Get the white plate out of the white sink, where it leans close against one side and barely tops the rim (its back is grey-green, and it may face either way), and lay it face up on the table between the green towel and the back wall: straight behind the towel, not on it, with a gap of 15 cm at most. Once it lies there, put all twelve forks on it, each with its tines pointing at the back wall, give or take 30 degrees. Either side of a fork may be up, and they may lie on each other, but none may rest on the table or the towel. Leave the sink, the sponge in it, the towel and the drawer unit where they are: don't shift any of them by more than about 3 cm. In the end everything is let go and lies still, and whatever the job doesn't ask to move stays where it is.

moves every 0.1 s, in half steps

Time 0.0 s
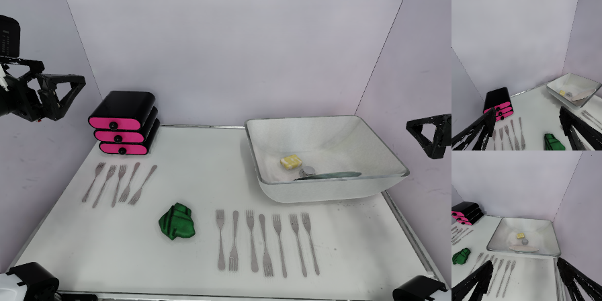C541 R593561344484537591599501517091 L431547354541507591591507459092

R499512508491508509460
R500524516482514517460
R499550533465532534460
R499570547452546545481
R496584553443560555488
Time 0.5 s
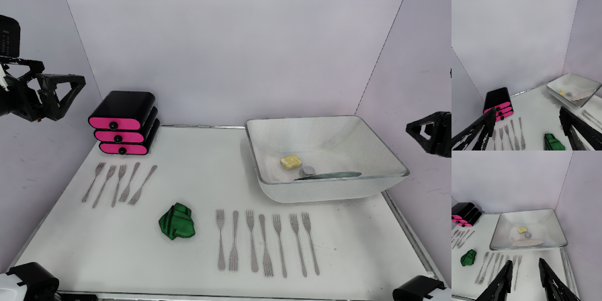C541 R591570348488551585599516503035 L431547354541507591591507459092

R499586551440572559500
R500580544444582559500
R502578538446588559500
R501578534448592556500
R501578532447594554500
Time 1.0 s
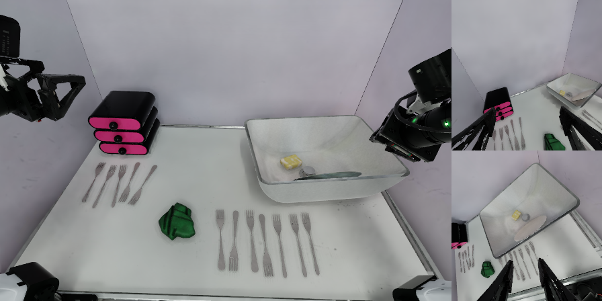C541 R588589359501580560579536451034 L431547354541507591591507459092

R494578531447596552500
R488576526449596550500
R481576523448596548500
R481578519448596544500
R484568513457580537500
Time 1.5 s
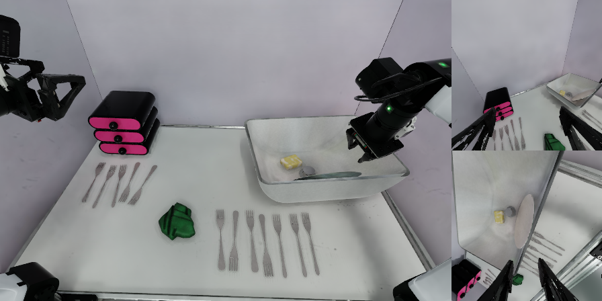C541 R584607367502596528531527409034 L431547354541507591591507459092

R487558506466564529500
R493546497479542519500
R499542494487526510500
R501534494493514505500
R501520496496508503500
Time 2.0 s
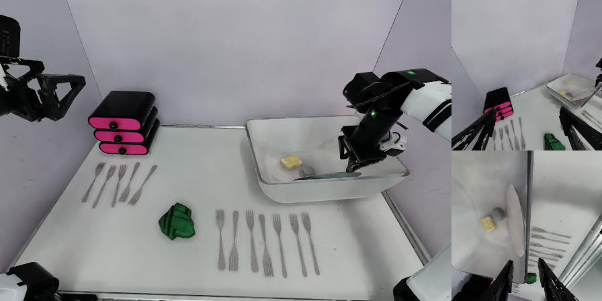C541 R582616368497599517508517402034 L431547354541507591591507459092

R504504499500506502500
R506500497
R507500495
R507500493
R507500491
R507500491
R509500491
R507500491
R507500491
R507500491
R507500491
R507500491
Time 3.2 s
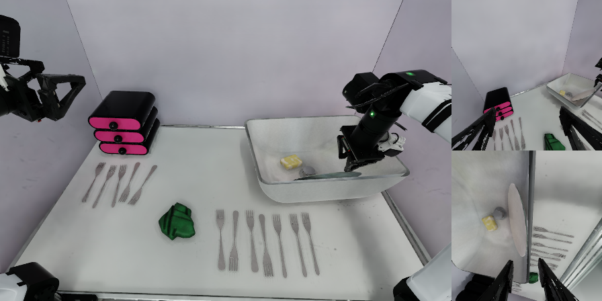C541 R581616369496598518507518402034 L431547354541507591591507459092

R507500491
R507500491
R507498493
R505496493
R503496493
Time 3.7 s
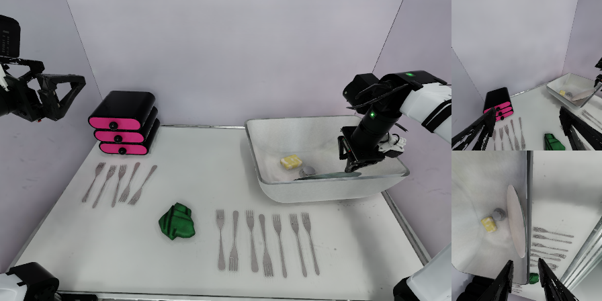C541 R582617368497598517506517402034 L431547354541507591591507459092

R503496493
R503496493
R503496493
R503496493
R503496493
R503496493
R504514501502500500500
R507534507506500499500
R506546511
R502542524510500501500
R497532533512500500500
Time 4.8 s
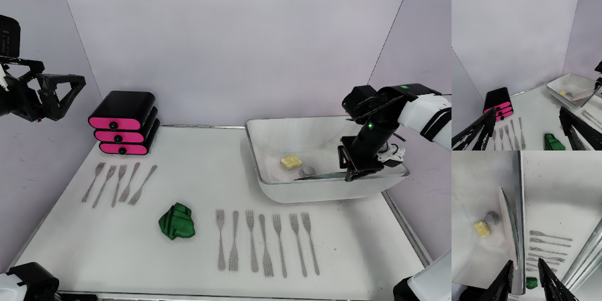C541 R583624367497599515505515401034 L431547354541507591591507459092

R497528533512500500500
R496526529510498501500
R498526527510498501500
R500516524508500501500
R499508520508498501500
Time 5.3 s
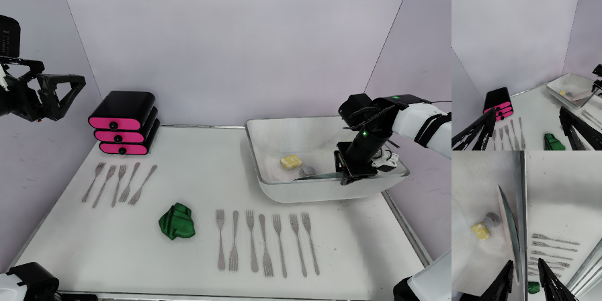C541 R583629369497599517504517401034 L431547354541507591591507459092

R497498519508498499500
R496500517506498499500
R498500512
R498500512
R498500512
R498500512
R498500512
R498500512
R498500510
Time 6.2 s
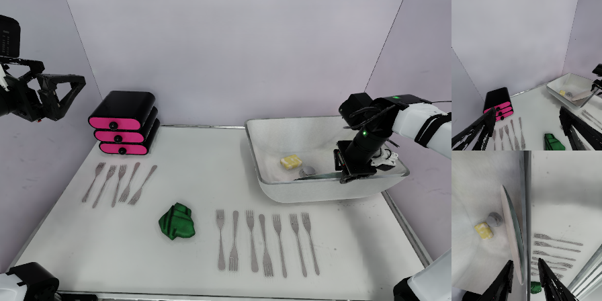C541 R583629370497598519504519402034 L431547354541507591591507459092

R499500508
R499500506
R501502504
hold
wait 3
R500502502500498498466 L497520508492496501460
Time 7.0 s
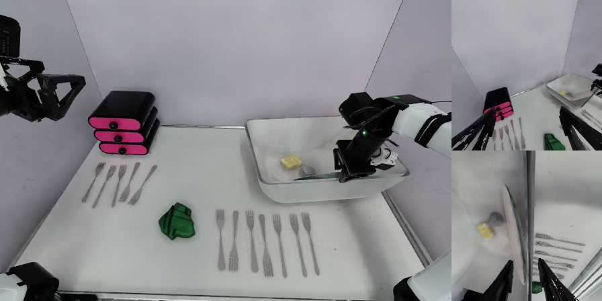C541 R583629371496598520504520402027 L431547354541507591591507459084

R500502502500498498466 L492542517484494502460
R500484502500498498481 L485586535467486507460
R502466498498498498496 L479624550451482507473
R494446501504498497495 L471656561437476509480
R489430506512500498495 L467674564430474508493
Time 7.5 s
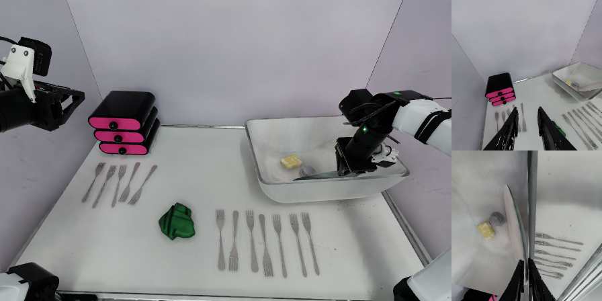C541 R583626371497598519504520402005 L428564363531530590594504467027

R470420515532502497495 L466680558428474509500
R452414519546504497495 L465676552428476507500
R429398529564508499495 L464670546430476504500
R415378543583512504495 L462666544432476504500
R399374555594512506495 L463668540434476504500
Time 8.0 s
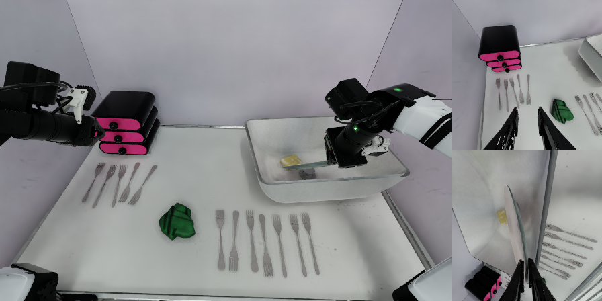C541 R570615372499591542511541410005 L422599376513570570598500482027

R386378563596512510495 L463664536436476501500
R372396565590508509495 L463662536437476501500
R360408565584504510495 L463662536437476501500
R351430560574500509495 L463662534437476501500
R347452557564496507495 L465654534441476501500
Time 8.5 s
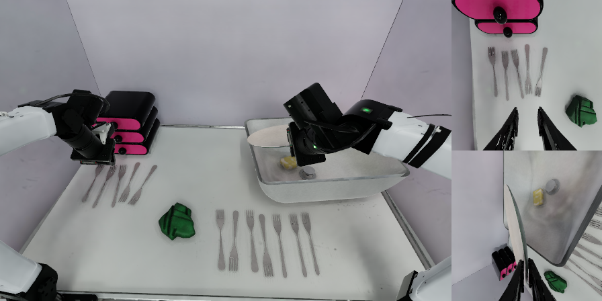C541 R543606378494568573518573434005 L415635384500594534600501497027

R346470549553492506495 L465634538449476499500
R347476543549488505495 L468616543457476498500
R346480537543486506495 L473580536471480498500
R343478533542484508495 L479556525477482497500
R343480533538482513495 L488518512490488498500
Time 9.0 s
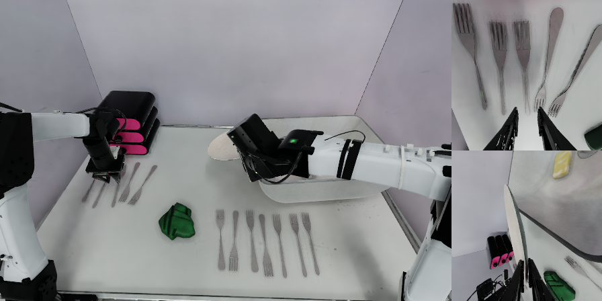C541 R514618380487560579534578447005 L410659390496600507600504508027

R345484531535482515495 L493492509497492496500
R351496532529482518495 L496482503499494496500
R355506532525482521495 L496480503499494496500
R365522530520480525495 L496480503
R371536527513478530495 L496480503
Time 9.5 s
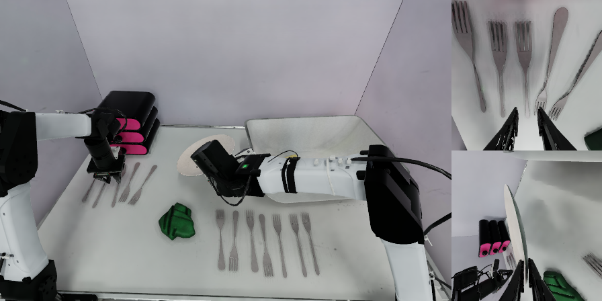C541 R492636383478557579543578456005 L410660391496600507600504509027

R389544527506476540495 L496482503
R399546529501476546495 L496482503
R424536533496480553495 L496484501
R445536536494482555495 L497488496
R465522536497490547495 L497488496
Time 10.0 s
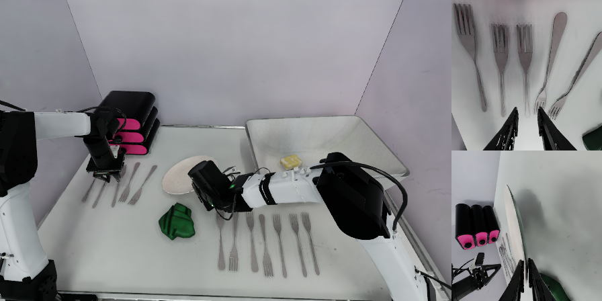C541 R482657384462560570539579453005 L409659391496600507599503510027

R468506531502494542495 L498488498
R466496519505496534495 L498488498
R469500509506496525495 L498488500
R473506506505498521495 L498490500
R476514504505498518495 L498490500
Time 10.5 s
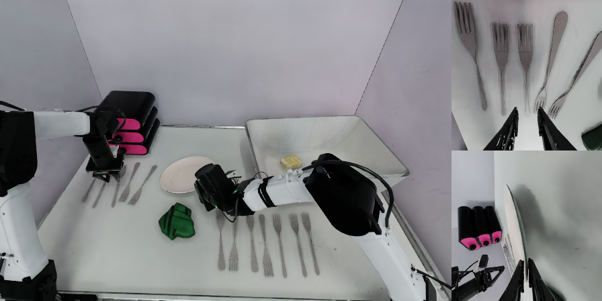C541 R480661388456556570531583454005 L409659391496600506599503510027

R480520503502498514495 L498490500
R484526502502498512495 L498490500
R488522500501498508495 L498490500
R492518497499496506495 L500490500
R493516497 L500490500
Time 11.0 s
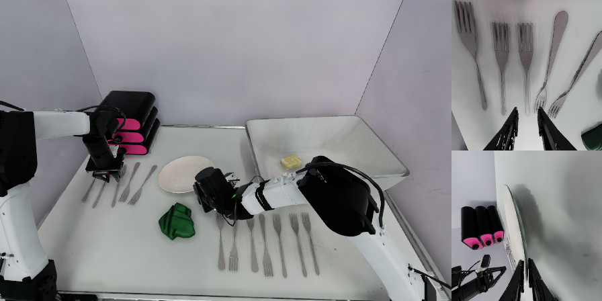C541 R478662389454552572527585455005 L409659391497600506599503510027

R495514497 L500492500
R493514495 L498492500
R493514493 L498492502
R493514493 L498492502
R493514493 L500492502
R493514495 L500492500
R493514493 L500492500
R493512495 L500492500
R495512493 L500492500
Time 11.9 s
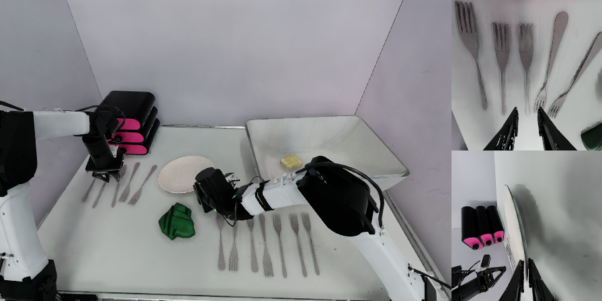C541 R478662389453552572527586456005 L409658391497600506599503511027

R495512495 L500494500
R495512493 L500494500
R493512493 L500494502
R493512493 L500494502
R495512495 L500494502
R495512495 L500494500
R495512495 L500494500
R493512495 L500494500
R495512495 L500494500
R495512493 L498494502
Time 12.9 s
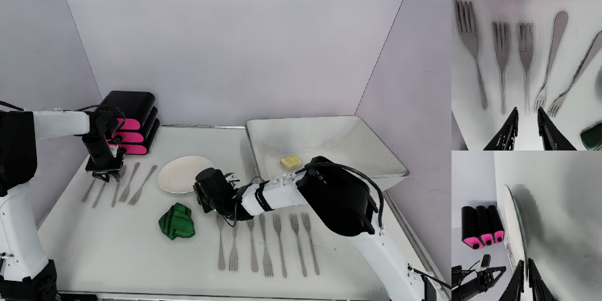C541 R478663389453551572526586456005 L409658391497600506599502511027

R495512493 L498494502
R495510495 L500494502
R495510495 L500496500
R497510494
R495510495498498500540 L500510502
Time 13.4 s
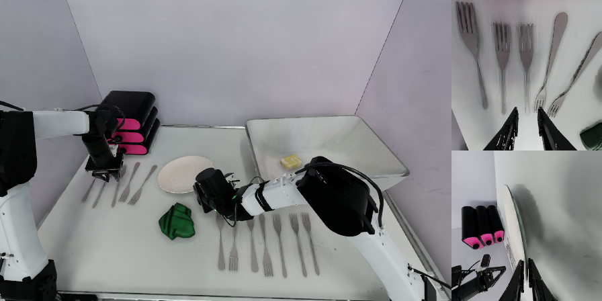C541 R478663388453552571526586456009 L409658391497600506599502511027

R495510495498498500540 L501522506500498500500
R504506483498498500540 L501532506
R514494474498498502513 L501542506
R516474471501500504508 L501548504
R517460467 L502550498
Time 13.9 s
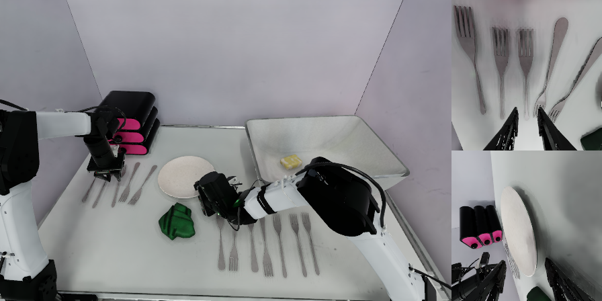C541 R480665386452552571527585455054 L409660393497600508599502512027

R510434472 L501550494
R503408479 L501550490
R509402464504494483500 L501548492
R516408445509488466500 L501548490
R537426408513476435500 L501548490
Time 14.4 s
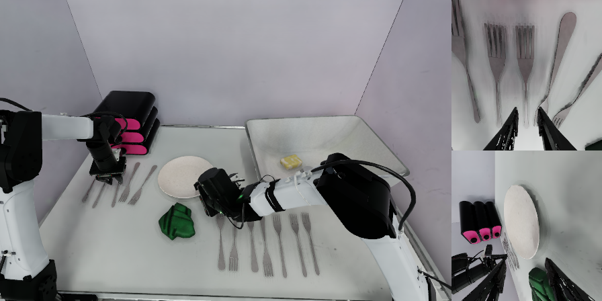C541 R482657379454557568537582456055 L409664393497600508599502512027

R559444378517468413500 L501546490
R595468361517462394471 L500544488
R627482358516460387471 L500544488
R654500366516462387481 L500542488
R668508376514462389500 L500542488
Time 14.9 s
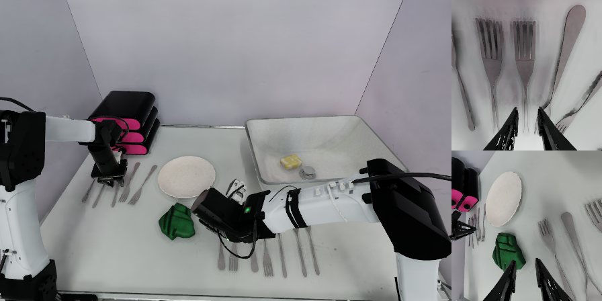C541 R496654351473574562583550477026 L409668393497600508599502512027

R667520388513464397500 L500538488
R657526402510466405500 L500532486
R629520430509474426500 L500530486
R600512455510482444500 L500528484
R564494482511490466500 L500528484
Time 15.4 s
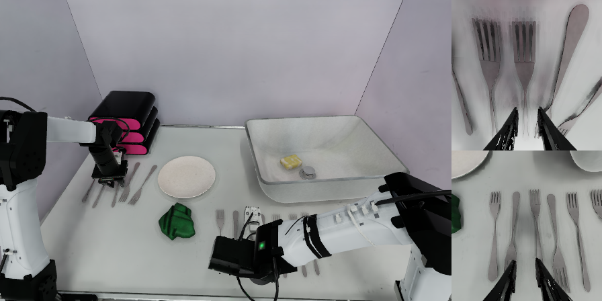C541 R519662333497581559600507496026 L410669394497600508599502512027

R540480498511496480500 L500528484
R523472507511498490500 L500528484
R517470508511498492500 L500526484
R515470508511498494500 L500526484
R515470508511498494500 L500528484
R515470508511498494500 L500526484
R515470508511498494500 L500528484
R515470508509498495500 L500528484
R515470506509498495500 L500526484
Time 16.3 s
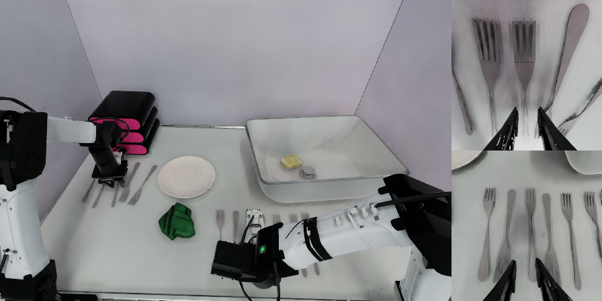C541 R521663333499580559600503497026 L410669394497600508599502512027

R515472506509500495500 L500526484
R515472506509500495500 L500526484
R515472506509500495500 L500528484
R513472506510500497500 L500526484
R513472506510500497500 L500524486
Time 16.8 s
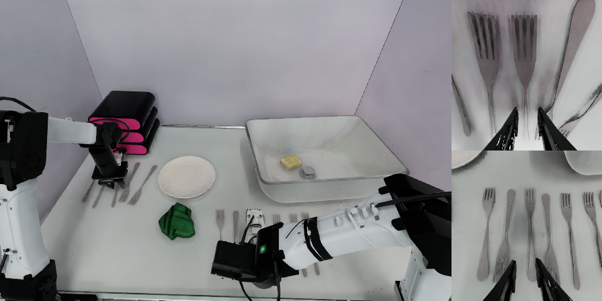C541 R521663333500580559600502497026 L409669393497600508599502512027

R513472506510500497500 L498520488
R513472506510500497500 L501520490
R513472506510500497500 L500520488
R513472506510500497500 L501520490
R511474506510500497500 L498520488
R509482505508500497500 L500520488
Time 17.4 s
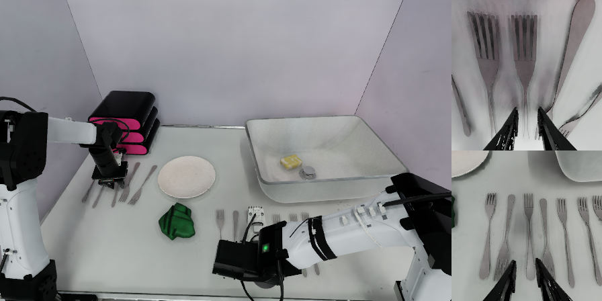C541 R522660333500579562600502497026 L409669393497600508599502512027

R507494503 L501520490
R504500501 L501520490
L500520488
L500520488
R506512515 L498516488
R509524531 L500510488
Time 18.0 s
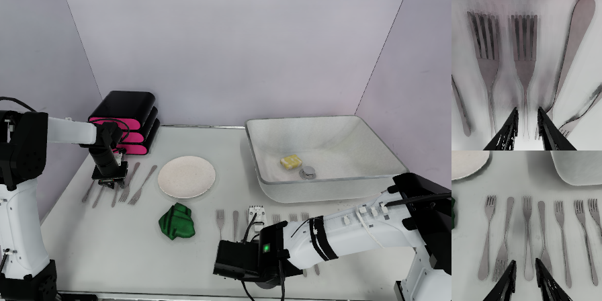C541 R523659334501578563600500498026 L409669393497600508599502512027

R507536535 L501510490496500501474
R501540536500498502500 L500510488496500501474
R491540524 L499488490496500503487
R488540514 L499464490
R487540508 L511436490498500500500
